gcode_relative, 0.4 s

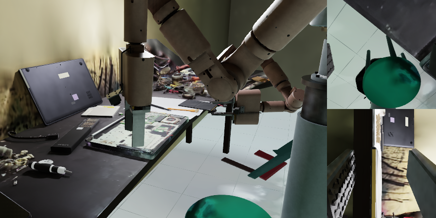R 392 -181 12, 91 41 -3, 3 1 100, 41. L 438 413 121, 5 0 -100, 65 -76 3, 82. Camera 141 915 364, 39 -87 -31, -91 -41 0

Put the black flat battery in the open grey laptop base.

T1 G91 G1 X5.3 Y0.6 Z1.0 A0.0 B0.0 C0.0 S40.2
T2 G91 G1 X0.0 Y0.0 Z0.0 A0.0 B0.0 C0.0 S81.0
